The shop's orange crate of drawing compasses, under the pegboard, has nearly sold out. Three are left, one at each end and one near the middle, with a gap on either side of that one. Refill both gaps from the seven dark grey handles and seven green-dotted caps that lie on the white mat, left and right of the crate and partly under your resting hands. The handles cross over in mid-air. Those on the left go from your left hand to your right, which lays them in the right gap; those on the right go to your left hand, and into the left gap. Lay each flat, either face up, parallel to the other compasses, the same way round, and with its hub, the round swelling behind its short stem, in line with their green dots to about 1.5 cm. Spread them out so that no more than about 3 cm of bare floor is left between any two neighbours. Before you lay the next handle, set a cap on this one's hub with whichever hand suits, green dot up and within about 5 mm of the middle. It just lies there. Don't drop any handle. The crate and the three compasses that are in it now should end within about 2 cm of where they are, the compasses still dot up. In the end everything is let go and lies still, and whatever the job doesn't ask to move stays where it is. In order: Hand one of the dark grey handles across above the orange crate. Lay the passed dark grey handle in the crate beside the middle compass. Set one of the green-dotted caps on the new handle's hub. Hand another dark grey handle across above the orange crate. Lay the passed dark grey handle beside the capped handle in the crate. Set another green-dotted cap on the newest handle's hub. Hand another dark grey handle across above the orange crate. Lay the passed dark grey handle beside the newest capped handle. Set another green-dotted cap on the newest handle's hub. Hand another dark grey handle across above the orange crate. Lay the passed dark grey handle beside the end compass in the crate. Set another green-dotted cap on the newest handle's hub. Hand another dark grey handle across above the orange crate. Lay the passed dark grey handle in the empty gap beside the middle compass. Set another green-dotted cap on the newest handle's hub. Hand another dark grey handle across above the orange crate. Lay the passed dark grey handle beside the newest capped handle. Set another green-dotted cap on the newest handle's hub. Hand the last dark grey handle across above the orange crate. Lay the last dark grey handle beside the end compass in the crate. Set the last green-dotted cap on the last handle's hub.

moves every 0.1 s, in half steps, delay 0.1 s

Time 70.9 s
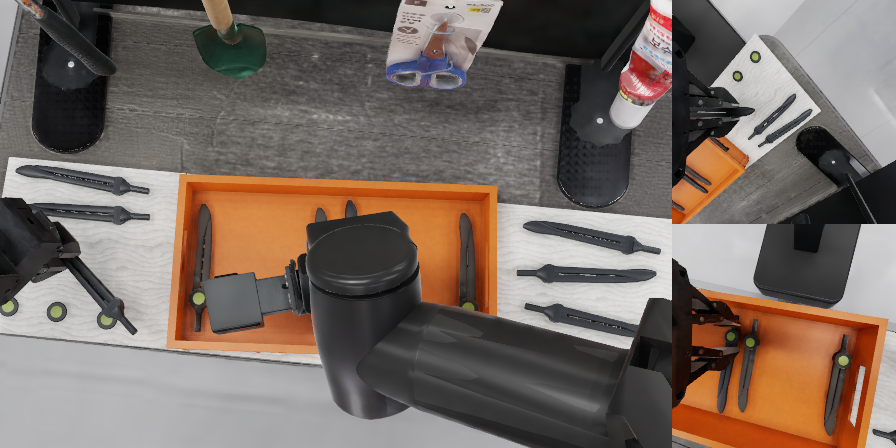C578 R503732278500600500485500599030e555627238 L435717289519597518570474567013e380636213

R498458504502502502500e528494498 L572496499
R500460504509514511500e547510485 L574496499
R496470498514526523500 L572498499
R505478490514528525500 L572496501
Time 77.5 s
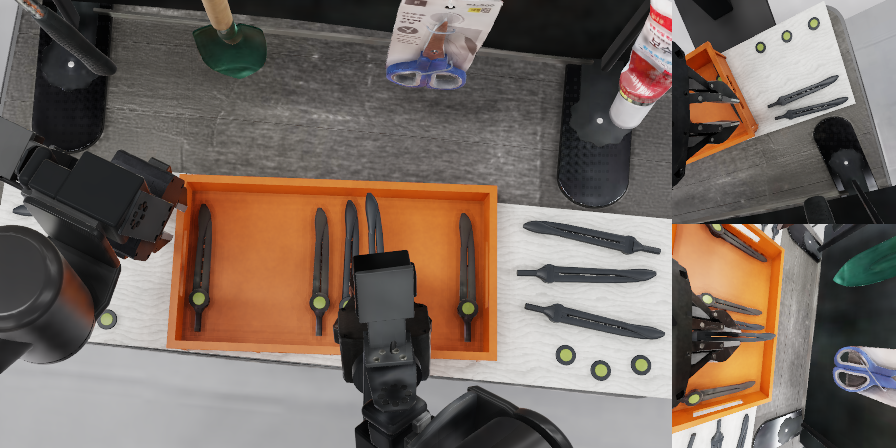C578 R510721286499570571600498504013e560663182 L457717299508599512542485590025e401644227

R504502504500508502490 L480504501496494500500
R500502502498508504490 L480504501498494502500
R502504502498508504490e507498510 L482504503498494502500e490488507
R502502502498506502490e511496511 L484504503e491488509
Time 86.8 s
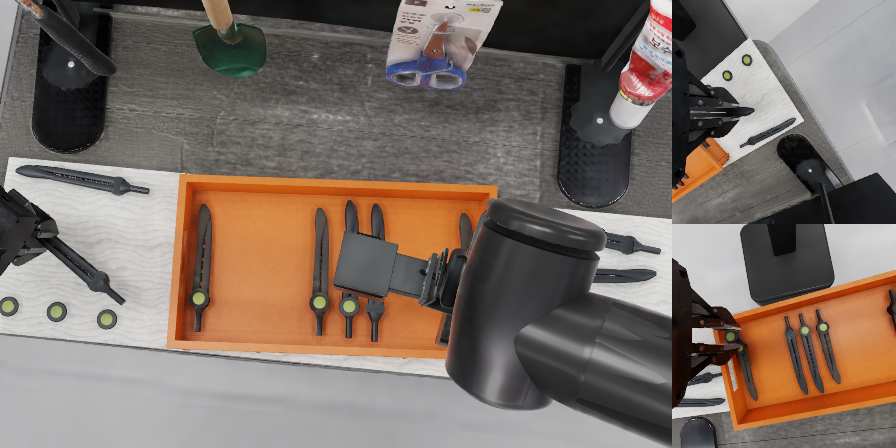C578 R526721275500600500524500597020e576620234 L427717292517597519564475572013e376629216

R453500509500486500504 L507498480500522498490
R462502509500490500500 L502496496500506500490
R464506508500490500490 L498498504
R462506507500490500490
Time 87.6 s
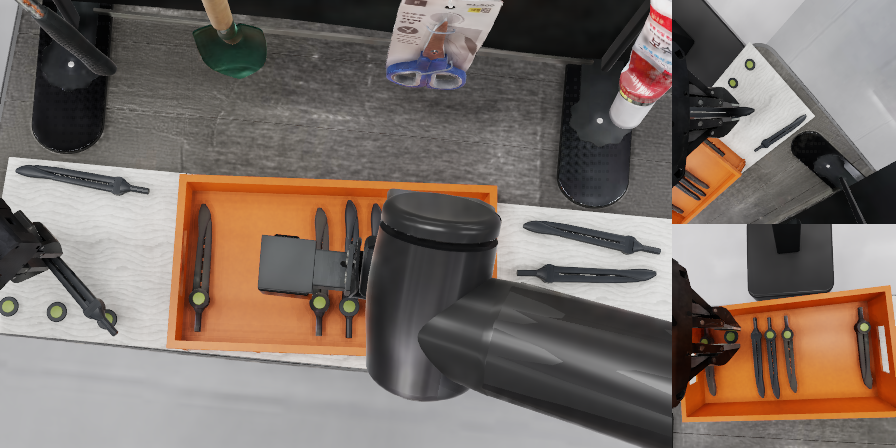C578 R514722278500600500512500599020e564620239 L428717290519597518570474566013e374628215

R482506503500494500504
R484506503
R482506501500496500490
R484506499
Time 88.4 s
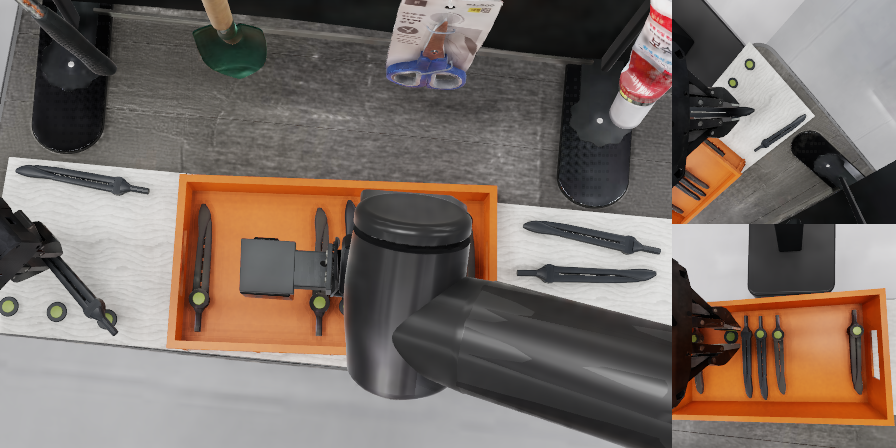C578 R511724279500600500508500600020e561621240 L428717290519597518570474566013e374628215

R496500498500500500504
hold
R498500498500500500490
hold
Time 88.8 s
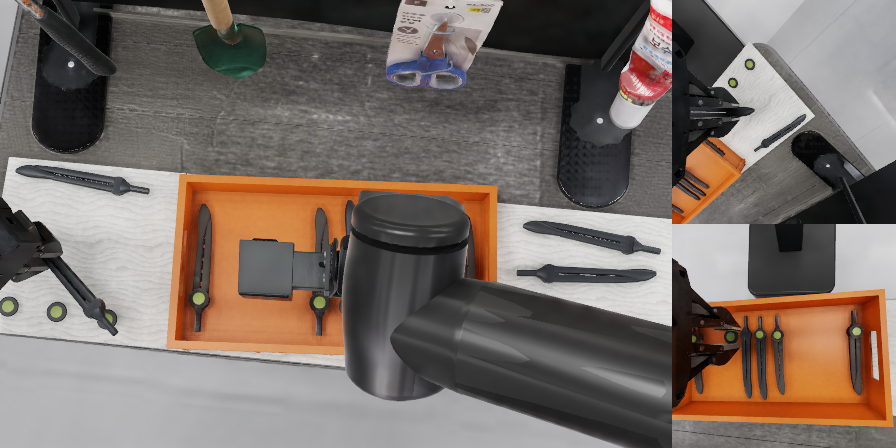C578 R510724279500600500508500600020e561621240 L428717290519597518570474566013e374628215

R498500500500500500504
hold
R500500500500500500490
hold
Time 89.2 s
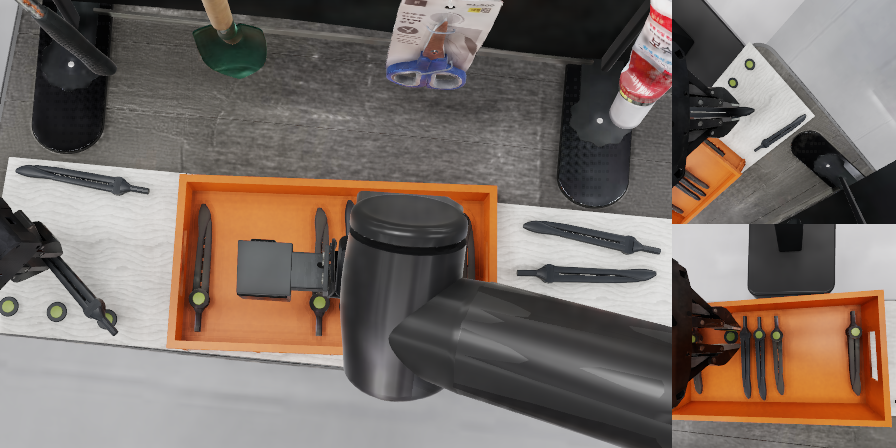C578 R510724279500600500508500600020e561621240 L428717290519597518570474566013e374628215

R502500500500500500504
R500516498
R498532496500496500490
R497538492
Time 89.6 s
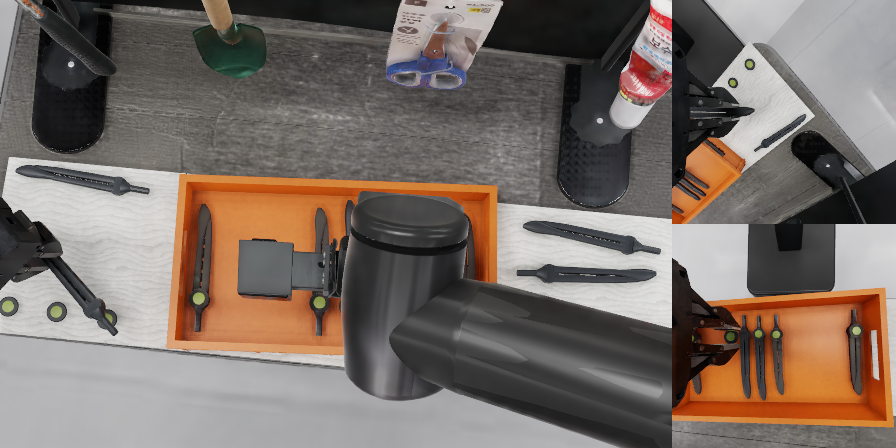C578 R510727279500600501507499600020e560622239 L428717290519597518570474566013e374628215

R499534492498498500504
R500526496
R500520496498498498490
R500512496
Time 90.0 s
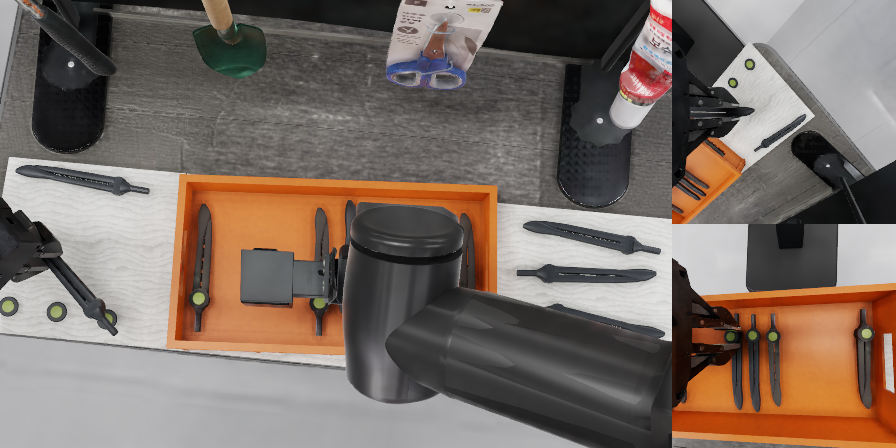C578 R510732278500600500506500600020e558625238 L428717290519597518570474566013e374628215

R500506498500500500504e501512492
Re505512492
R500504494500500500490
R500504498
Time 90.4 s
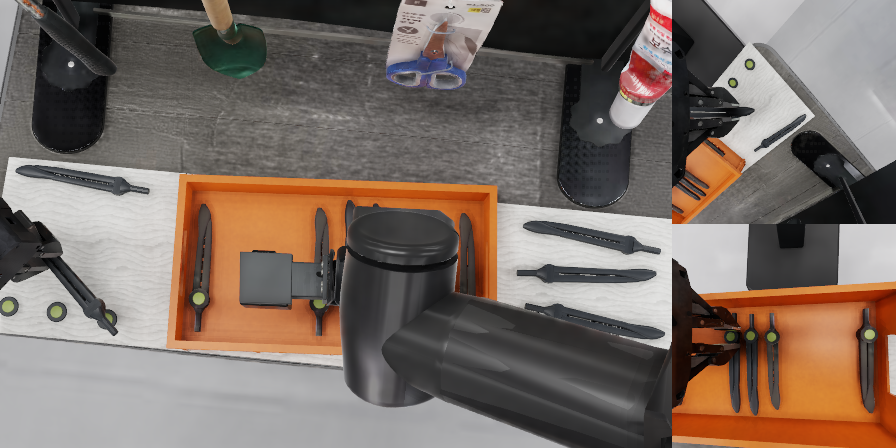C578 R510733278500600500506500600020e558626237 L428717290519597518570474566013e374628215

R500502500500500500504
hold
R500500500500500500490
R500502500500500500514 L514500499
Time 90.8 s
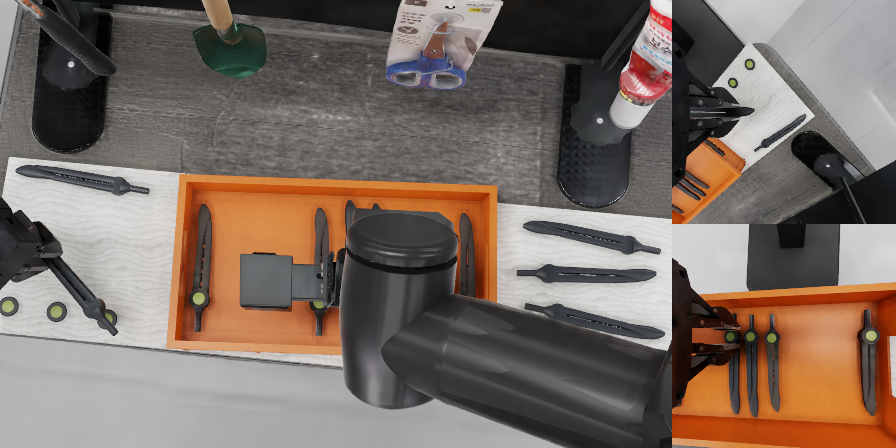C578 R510733278500600500506500600020e558627237 L428717290519597518570474566013e375628216

R500502500500500500512 L528500500
R500500500500500500509 L550498499
L558498500
R498490500 L568498499
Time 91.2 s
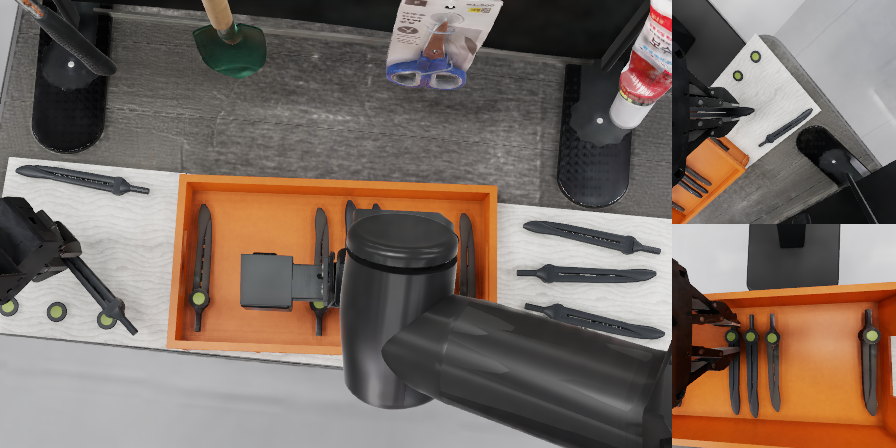C578 R510733278500600500506500600030e558627237 L436717290518597518570474567013e378631217

R498482500 L568498499
R500468502502502502500e524496498 L570498499
R504458504502504504500e532494496 L568498499
R502464498509512513500 L568498499
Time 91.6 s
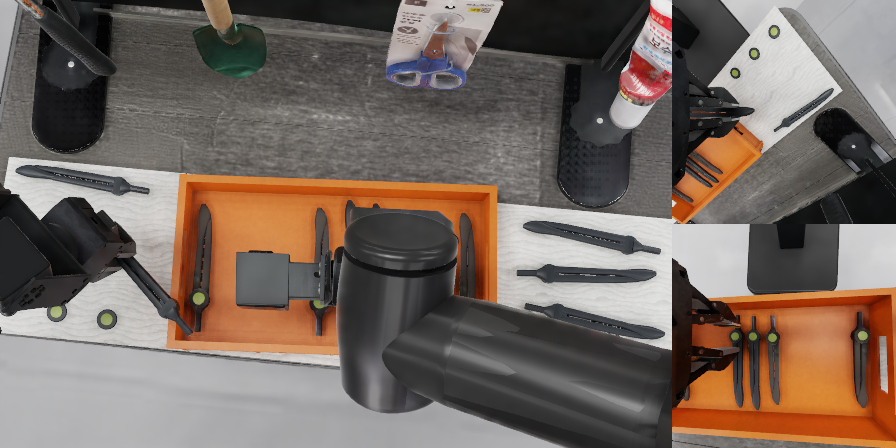C578 R509727278499600501506499600030e562627236 L449717290518597518570474567013e384636220

R502470500519520521500 L570498499
R505476492520526525500 L570498499e545532509
R505480488518526525500 L568498499e547532507
R505480486518524523500 L566502500
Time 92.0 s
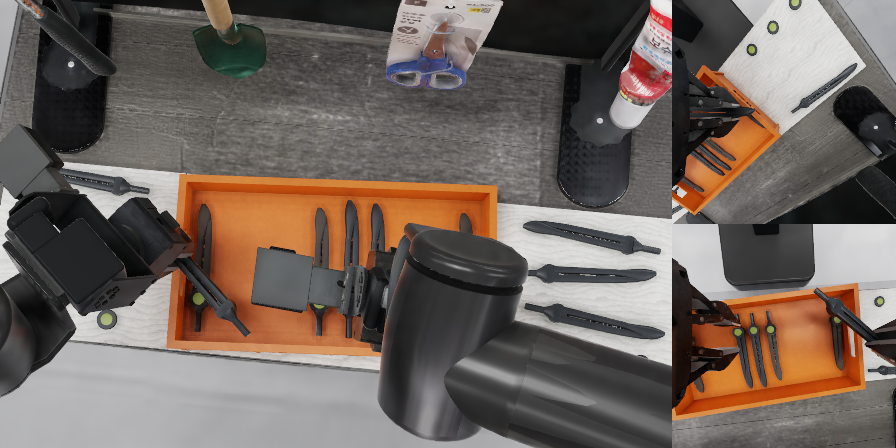C578 R509721279484597518523486596030e574630229 L463716290519597518571474566013e392641223

R505480482518524523500 L564502500
R503482480518524525500 L564500500
R503484480518524525500 L564500502
R505484478518524523500 L566500502
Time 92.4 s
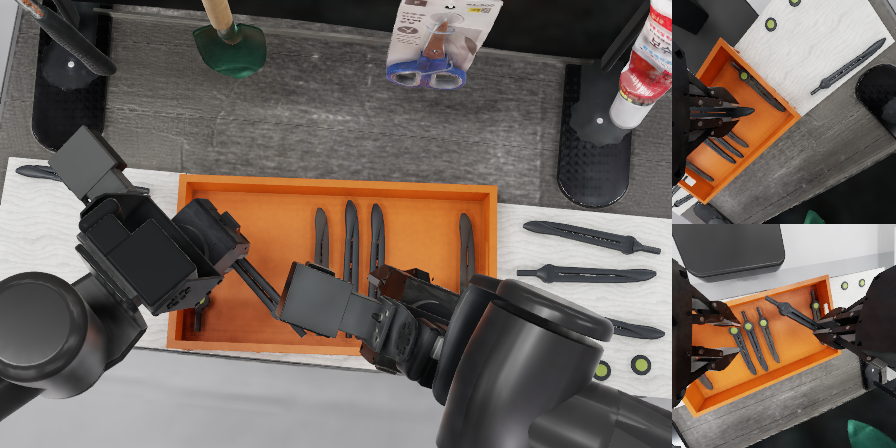C578 R508715278473589536542477588030e584637217 L477716290519597518570474566013e402645226

R505486478517522521500 L560500500
R505494480509514513500 L538500499
R503498482507512512500 L530502502
R501490492511514513500 L528502502
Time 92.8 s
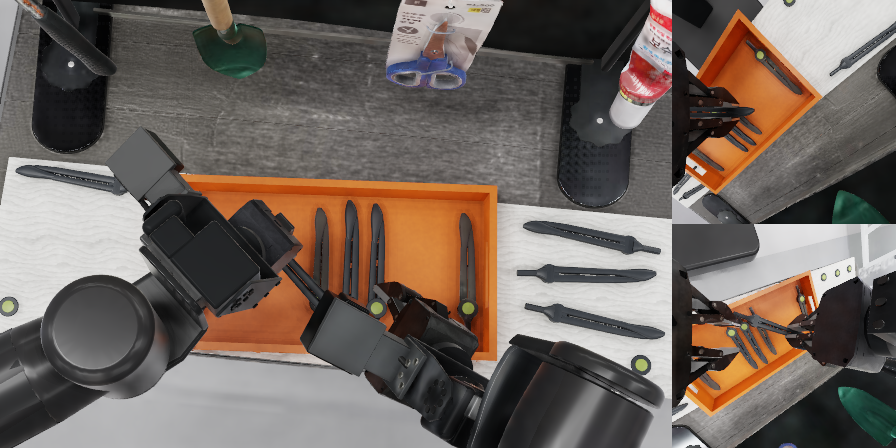C578 R508712276468581549555474579030e589641205 L486716290519597518570474566013e409647228

R503494486509512511500 L532500500
R503496486507510510500 L524502500
R501498490502506506500 L512502501
R503498492502506506500 L510502501
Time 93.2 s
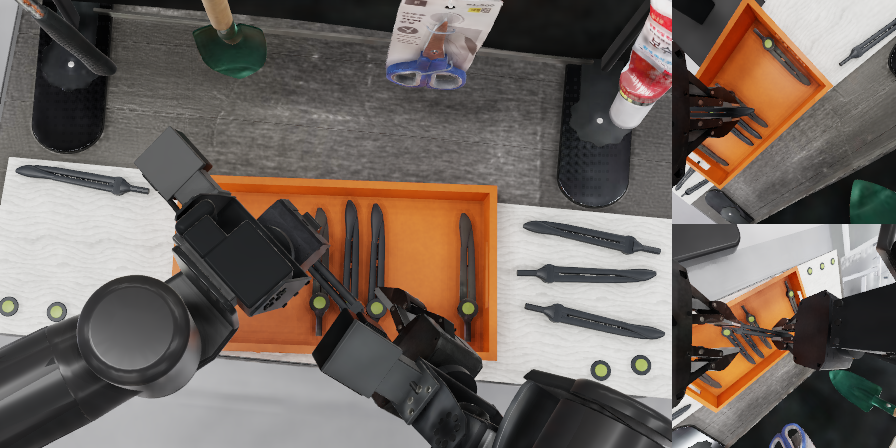C578 R508710274466576555562474574030e591643199 L492716289519597518570474566013e414647229

R502492496507508508500 L510502503
R501494492507508508500 L514502501
R501496490507508508500 L512502501
R503494492507508510500 L512502501
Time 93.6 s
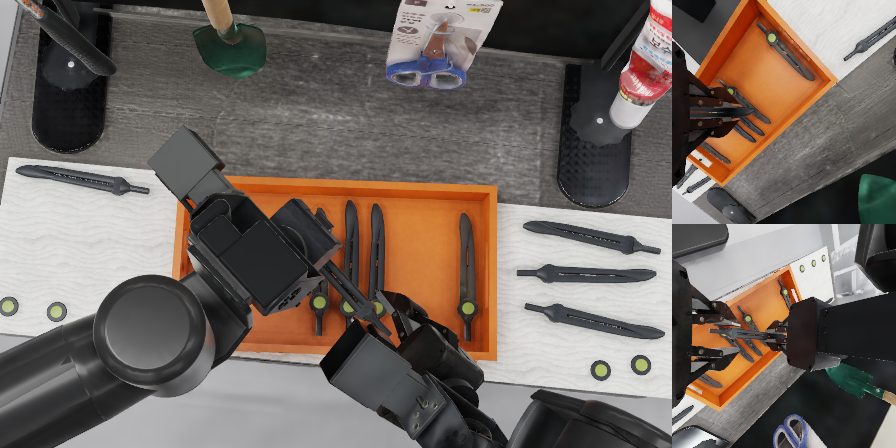C578 R508708274465571561568474569030e592644196 L494716289519597518570474566013e416648230

R503498492504506506500 L508500501
R504502496
hold
hold
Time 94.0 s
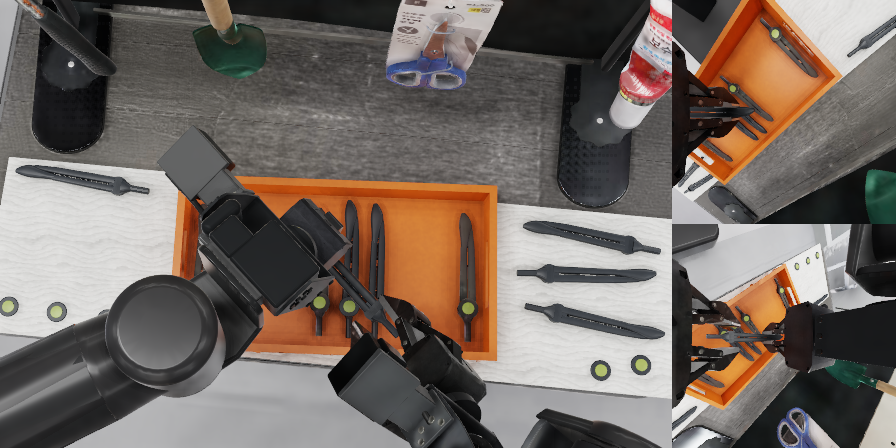C578 R508708273465569564570474566030e592645193 L496716290519597518570474566013e417648230

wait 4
R491512515
R480524529
R476526532
R476524530
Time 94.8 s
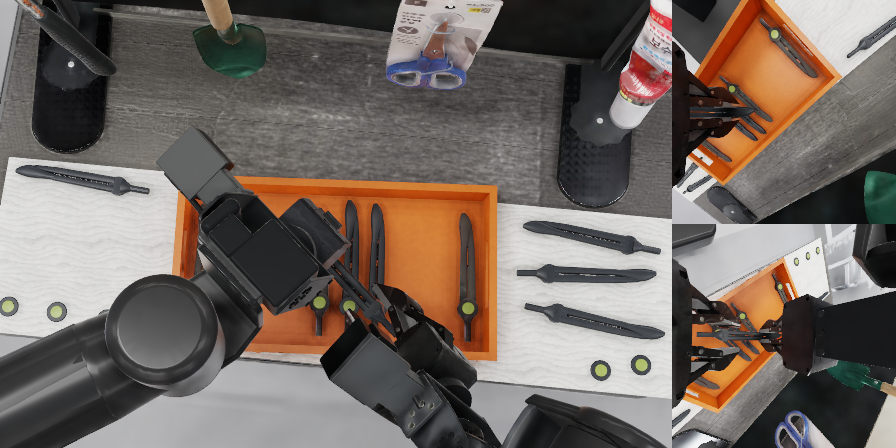C578 R506711277465569564570474566030e589646196 L495716290519597518570474566013e417648230

R482520523
R483516519
R489512513
R491508509
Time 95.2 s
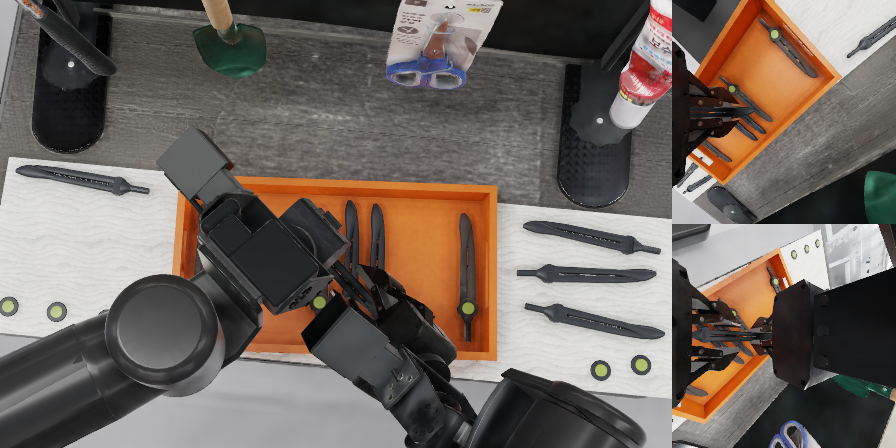C578 R503714282465568564570474566030e585648198 L495716290519597518570474566013e417647230

R496506504500500502476 Le495492508
R498502500500500502476 Le494492506
R502504498500500500484
R504504498500500498494
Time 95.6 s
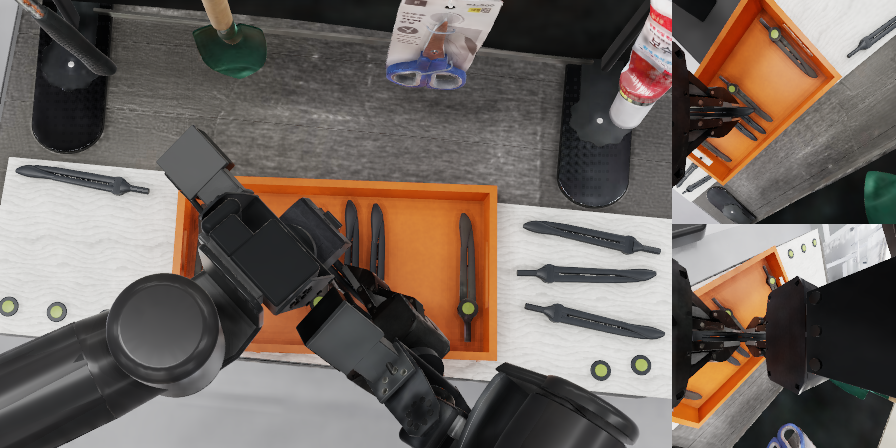C578 R501714282464568564571475566012e584649199 L495716290519597518570474566013e417647231

R504506498500500498494
R504506498498500498494
R504506498 L500502498500500500519
R504504500 L500500500500500500519
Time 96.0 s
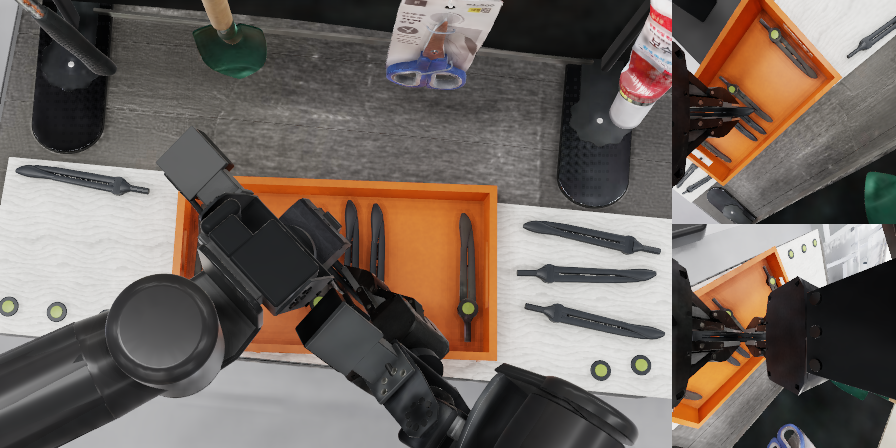C578 R502715282464568564570475566012e584649199 L495716289519597518570474566015e417647231

L500498502500500500516
L502500500500500500505
R508498495500506502490 L490492507
R517500489500510504490 L479484513
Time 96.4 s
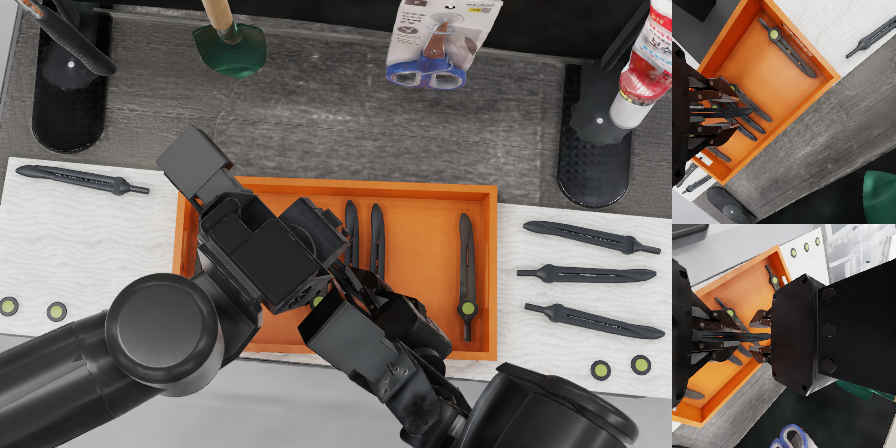C578 R503715282466568565572474565013e584649198 L495716290519597518570474566030e416646231

R522506493497520508490 L460482525500494500494
R524510500495530510490 L446486528498490500494
R520512507495534512490 L436496526496486502500
R516514505495534512490 L433502525496482502500
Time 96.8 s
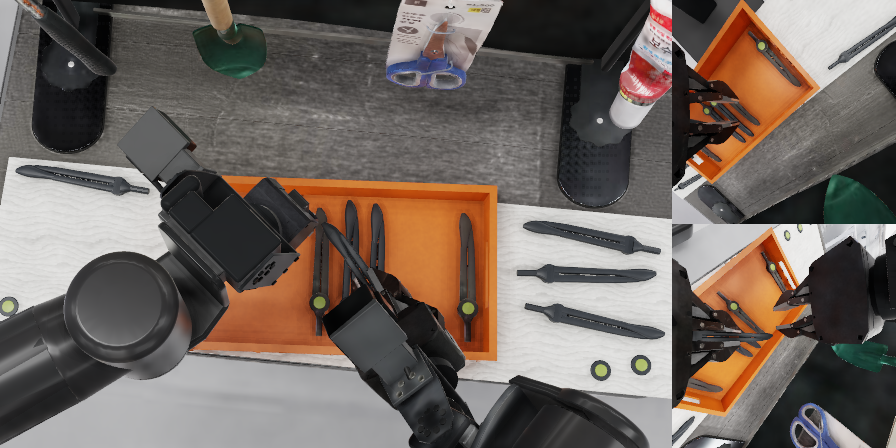C578 R508716282474568569584480551013e583651193 L485713295517597517566476571025e411645231

R516514507495534512490 L433508523494482502500
R516512507495534512490 L431512519494482502500
R516512507495534512490 L429512521496482502500
R516512507495534512490 L429512521494482502500
